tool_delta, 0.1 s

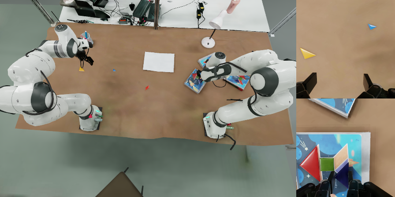R 476 1118 543, 0 100 -1, 80 0 -60, 28. L -491 944 607, 0 100 0, 91 0 -42, 88. Camera 1172, 0 95 31, 100 0 0

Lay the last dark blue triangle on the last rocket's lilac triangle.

R501502508500500500473 L500500500500500500500
